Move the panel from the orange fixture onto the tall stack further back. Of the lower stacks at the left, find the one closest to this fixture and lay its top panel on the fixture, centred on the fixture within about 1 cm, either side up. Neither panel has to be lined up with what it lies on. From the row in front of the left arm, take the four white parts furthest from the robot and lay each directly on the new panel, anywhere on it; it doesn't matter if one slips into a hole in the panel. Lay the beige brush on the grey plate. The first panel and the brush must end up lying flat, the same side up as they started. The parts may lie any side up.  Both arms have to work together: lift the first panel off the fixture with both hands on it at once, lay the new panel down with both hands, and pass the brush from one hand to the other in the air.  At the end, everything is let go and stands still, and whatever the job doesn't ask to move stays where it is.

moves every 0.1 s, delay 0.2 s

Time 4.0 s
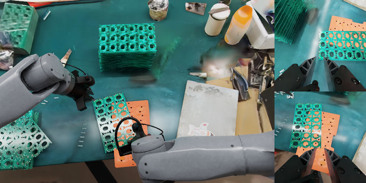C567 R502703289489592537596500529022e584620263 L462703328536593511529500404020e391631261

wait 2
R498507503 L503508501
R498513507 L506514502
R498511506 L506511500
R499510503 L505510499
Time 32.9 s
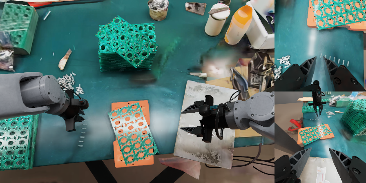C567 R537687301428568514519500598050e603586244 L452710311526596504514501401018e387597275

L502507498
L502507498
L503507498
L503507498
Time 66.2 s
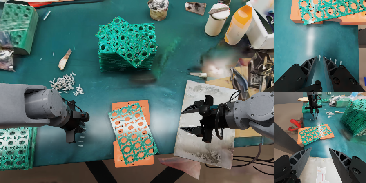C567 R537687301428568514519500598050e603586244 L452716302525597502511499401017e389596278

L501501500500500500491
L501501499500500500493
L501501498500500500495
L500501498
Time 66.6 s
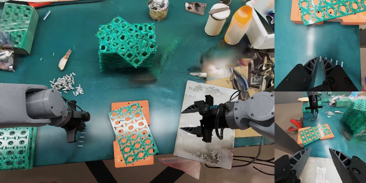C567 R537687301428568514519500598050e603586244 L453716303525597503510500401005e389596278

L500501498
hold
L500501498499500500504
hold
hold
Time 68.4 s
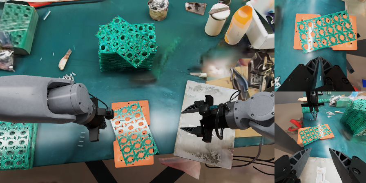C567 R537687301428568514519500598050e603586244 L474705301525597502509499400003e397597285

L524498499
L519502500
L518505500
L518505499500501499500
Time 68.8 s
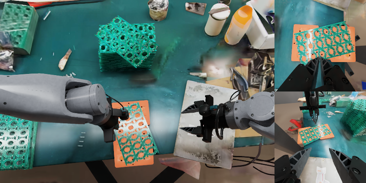C567 R537687301428568514519500598050e603586244 L485705301525597502509500400003e404601289

L514504499e516497508
L508505501e513495507
L502506503
L501506503
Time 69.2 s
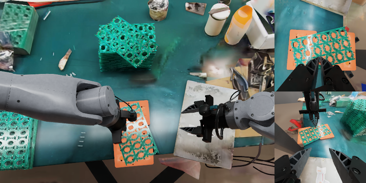C567 R537687301428568514519500598050e603586244 L491707300526597501509499400003e409602292

L502506501
L502506500
L501506500e508498504
L501506501e508497504
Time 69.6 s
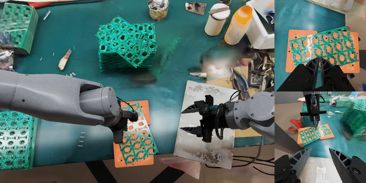C567 R537687301428568514519500598050e603586244 L491710300526597501509499400003e411602293

L500503503
L501501503
L501500502
hold
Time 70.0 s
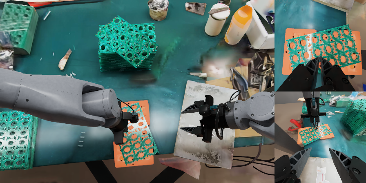C567 R537687301428568514519500598050e603586244 L492712300526597501508499400003e413602294

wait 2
L500499501500500500515
L500499501500500500515
L500499501500500500510
hold
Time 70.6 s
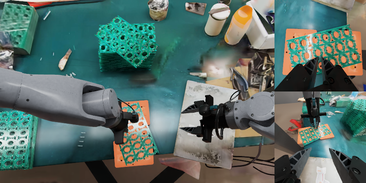C567 R537687301428568514519500598050e603586244 L492712300526597501508499400011e413602294

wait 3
L499491499
L497481498
L486480499
L475483500
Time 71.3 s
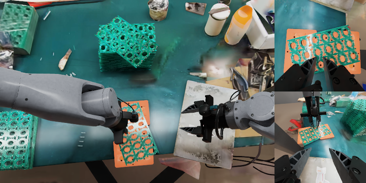C567 R537687301428568514519500598050e603586244 L491709300525597501508499400017e411600293

L465493499500498501500
L463499499
L465502498
L465501498500498500500
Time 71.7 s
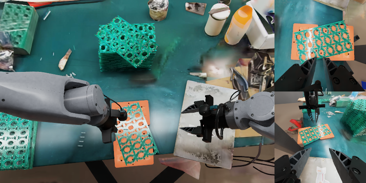C567 R537687301428568514519500598050e603586244 L481705300525597502509499400017e403596289

L464501498
L465502498
L469503498500498500500
L474503498e481501481
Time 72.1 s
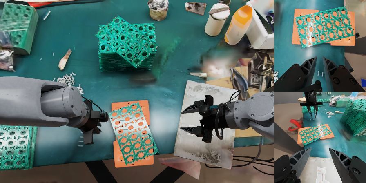C567 R537687301428568514519500598050e603586244 L467705299525597502510499401017e394593283

L479503498e484503483
L484503498
L487503498
L492502499
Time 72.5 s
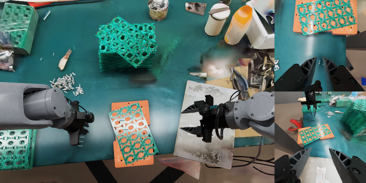C567 R537687301428568514519500598050e603586244 L457707298525597502511499401017e387592276

L494502501
L494502501
L492503500
L493502500
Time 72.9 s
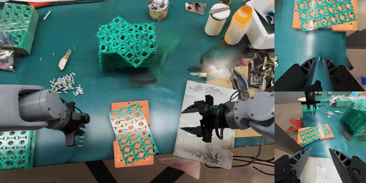C567 R537687301428568514519500598050e603586244 L454708298525597502512499401017e385592274

L494502500
L494502500
L494502500
L496502500
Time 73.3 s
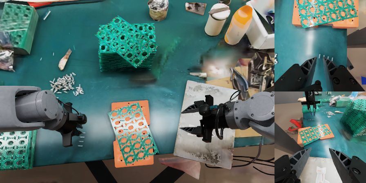C567 R537687301428568514519500598050e603586244 L452708298525597502512499401017e384592273

hold
hold
hold
hold
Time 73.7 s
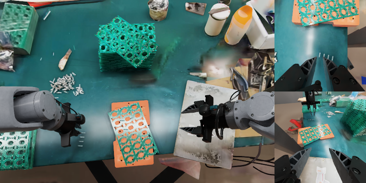C567 R537687301428568514519500598050e603586244 L450709298525597502512499401017e384592273

L501506500
L502511501500501500500
L503512500500502500500
L503507500
L503506500
L503505500
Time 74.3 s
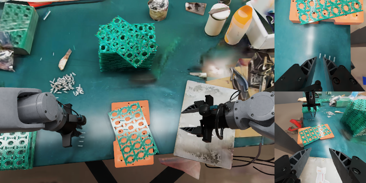C567 R537687301428568514519500598050e603586244 L451713298525597502511499401017e386594274

L503505500
L503505500
L503504500
L503504500
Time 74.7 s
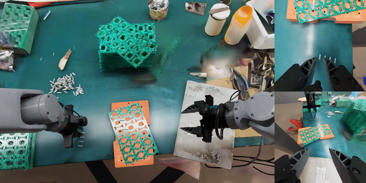C567 R537687301428568514519500598050e603586244 L451715298525597502511500401017e387595276

L503504500
L503502500500501500494
L502501499500501500494
L501500499500500500491
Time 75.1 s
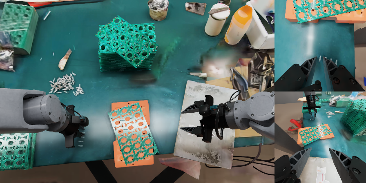C567 R537687301428568514519500598050e603586244 L452716299525597502510500401016e388596276

L500500498500500500493
L500500498499500500495
hold
hold
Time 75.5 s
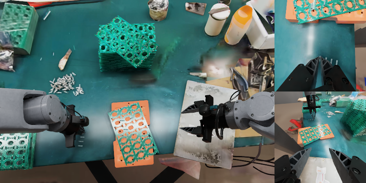C567 R537687301428568514519500598050e603586244 L452716299525597503510500401003e388596277

hold
L501500499500500500504
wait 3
L501501499500501500514
L500502499500501500506
L500501500500500500495
L499501500500500500494
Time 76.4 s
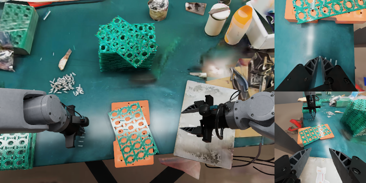C567 R537687301428568514519500598050e603586244 L452716298525597502510500400008e388596277

L500501498
L500501498
L499501498
L499501498
L500501498
L500501498
L499501498
L499501498
L499501498
L500501498
L500501498
L501489499500497500500
L502476500500494500500
L514471502501491499500
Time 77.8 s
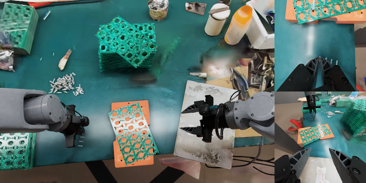C567 R537687301428568514519500598050e603586244 L452716298525597502511500401003e387595276

L524474501501489498500
L533484496501490498500
L536494494501491499500
L538498492500493498500
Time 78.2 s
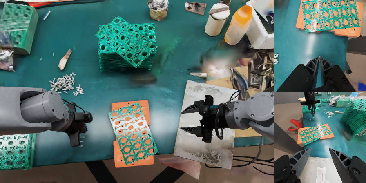C567 R537687301428568514519500598050e603586244 L458706298525597506525500403003e386594275

L539498492500493498500e515521513
L538499492500492499500e518523513
L539499491499492498500
L539499492500492498500
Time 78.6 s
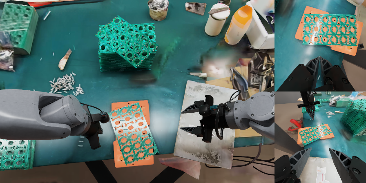C567 R537687301428568514519500598050e603586244 L474705296524596511539501408003e393602280

L537499494500492498500
L532499494500494499500
L521499497501496499500
L517503497500497499500
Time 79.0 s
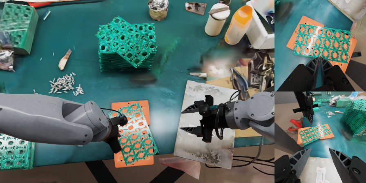C567 R537687301428568514519500598050e603586244 L486705294524596513549500413003e400608285

L513507498500496499500
L513507499500497499500
L508504499
L505504500
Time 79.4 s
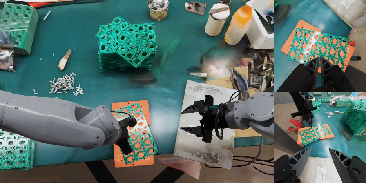C567 R537687301428568514519500598050e603586244 L492707293524596515553500415003e405612287

L502506501
L501507500
L501507500
L501506500
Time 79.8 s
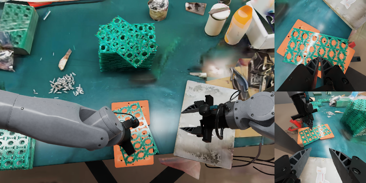C567 R537687301428568514519500598050e603586244 L494708292524596515554500416003e407614288

L501506500
L501506500
L501504499
hold
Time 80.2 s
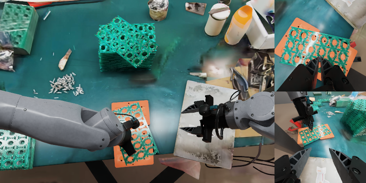C567 R537687301428568514519500598050e603586244 L494711292524596515554500416003e408615288

hold
hold
hold
L500500501500500500515
L500500501500500500515
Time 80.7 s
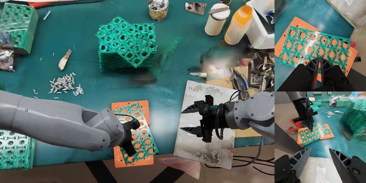C567 R537687301428568514519500598050e603586244 L495711292525596515554499416003e409615288

L500500501500500500511
hold
hold
hold
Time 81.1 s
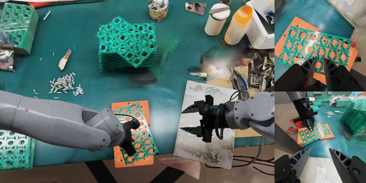C567 R537687301428568514519500598050e603586244 L495711292524596515554499416017e408615288

hold
L499487500
L499475500
L494472509501499499531
L488477516502497499531
L480487523503493498519
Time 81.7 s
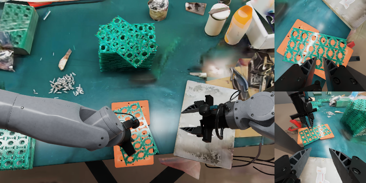C567 R537687301428568514519500598050e603586244 L494705293525596515554499416029e405612287

L477494527505490496500
L474498527505489496500
L474500525504490497500e477501481
L473501525504490498500e479502481
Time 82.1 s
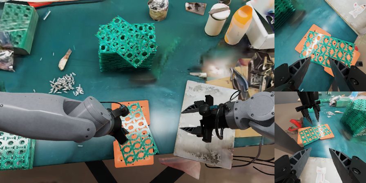C567 R537687301428568514519500598050e603586244 L487701302526594522562501422048e398609284

L473501526504489497500
L481501518502493498500
L480501519502493498500
L477500524504491497500
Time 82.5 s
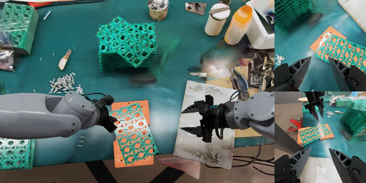C567 R537687301428568514519500598050e603586244 L477701311526591531572503430048e391608277

L471500528505490497500
L481501518503493498500
L480500519503493499500
L478500524503491498500
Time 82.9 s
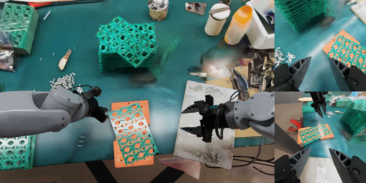C567 R537687301428568514519500598050e603586244 L468701320526589538579503438048e386607273

L472500529504490497500e490502486
L480500519503493498500e493504489
L479502518503492498500
L477501523504491497500
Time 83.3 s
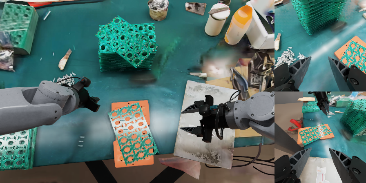C567 R537687301428568514519500598050e603586244 L460701329525586545585503447048e384607269

L471501527504490497500
L480500518503493498500
L480500519503493498500
L477501523504490497500
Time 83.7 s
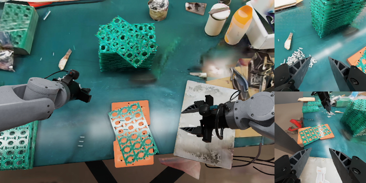C567 R537687301428568514519500598050e603586244 L451702339522582553591502458048e382607267

L472501527505488497500
L473502525503492498500
L473503526502495499500
L474503526502495499500e501506498
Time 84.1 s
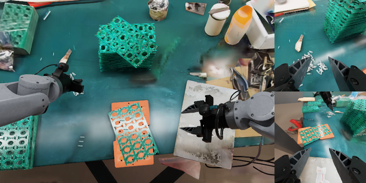C567 R537687301428568514519500598050e603586244 L443702347519578559595501469048e382607266

L477503525502497499500e502507500
L479505521
L481505518
L485503515
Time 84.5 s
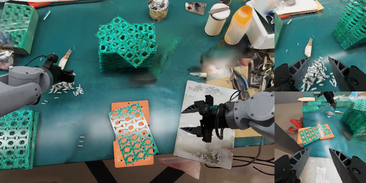C567 R537687301428568514519500598050e603586244 L434703357518577562596500473048e382609266

L489501513
L493499509
L495499507
L495500507
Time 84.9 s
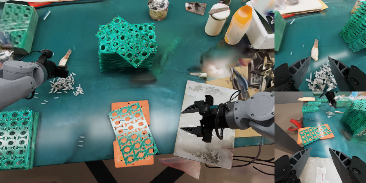C567 R537687301428568514519500598050e603586244 L428705362517577562596500473048e383610268

L495500507
L496499507
L496499506
L496499506
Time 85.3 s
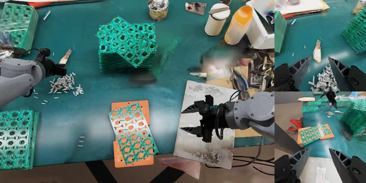C567 R537687301428568514519500598050e603586244 L426706364517577562596500473048e384610268

L496500505
L497499505
L498499503
L499499502
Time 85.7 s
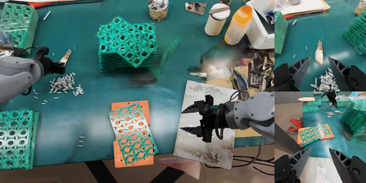C567 R537687301428568514519500598050e603586244 L424706366517577562596500474048e385610269

hold
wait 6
L501505503500497500500
L501511506500494500500
L502510503499496500500
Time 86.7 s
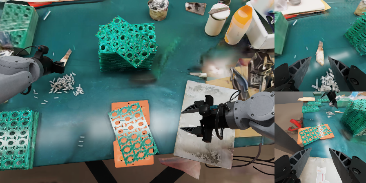C567 R537687301428568514519500598050e603586244 L424706367516577562597500474048e385610269

L502511500499498500500
L500511501500497500500
L501513500
L500509499
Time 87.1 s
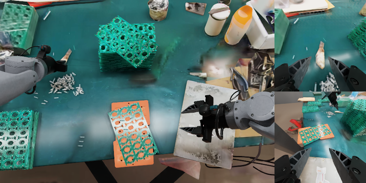C567 R537687301428568514519500598050e603586244 L424709369513577563598500480048e387613271

L500507498
L499507498
L500508498
L499509498
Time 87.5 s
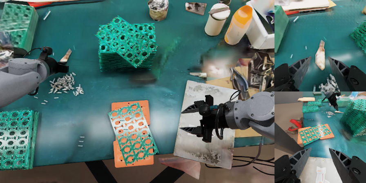C567 R537687301428568514519500598050e603586244 L425712369512576563598500481048e389614272

L500509497
L499508497
L500506497499500500469
L499504497499500500469
